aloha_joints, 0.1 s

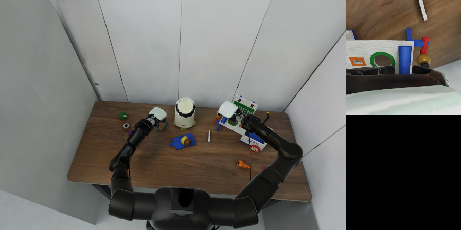R joints -70 -57 86 14 -36 -7 -7, 573 -252 148, 24 -15 -96, 48 88 -2, 31, tips -42 129 170, -41 185 164, -32 123 100, -54 126 97, -74 129 93. L joints -40 27 -23 0 64 -1 -54, 526 149 76, -1 -1 -100, 86 -51 0, 56, tips 13 114 182, 14 193 175, 16 127 110, 35 129 106, 53 131 102. Camera -137 25 1165, 57 4 -82, 6 -100 0
[-0.696, 0.470, -0.393, -0.006, 1.111, -0.017, -0.949, 0.59, 0.013, 0.114, 0.182, 0.014, 0.193, 0.175, 0.016, 0.127, 0.110, 0.035, 0.129, 0.106, 0.053, 0.131, 0.102, -1.229, -0.998, 1.498, 0.246, -0.636, -0.118, -0.116, 0.32, -0.042, 0.129, 0.170, -0.041, 0.185, 0.164, -0.032, 0.123, 0.100, -0.054, 0.126, 0.097, -0.074, 0.129, 0.093]

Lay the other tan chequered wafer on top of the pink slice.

[-0.752, 0.473, -0.390, 0.113, 1.096, -0.069, -0.887, 0.11, 0.013, 0.114, 0.182, 0.014, 0.193, 0.175, 0.016, 0.127, 0.110, 0.035, 0.129, 0.106, 0.053, 0.131, 0.102, -1.229, -0.998, 1.498, 0.246, -0.636, -0.118, -0.116, 0.38, -0.042, 0.130, 0.170, -0.041, 0.184, 0.164, -0.032, 0.123, 0.099, -0.054, 0.126, 0.097, -0.074, 0.129, 0.093]
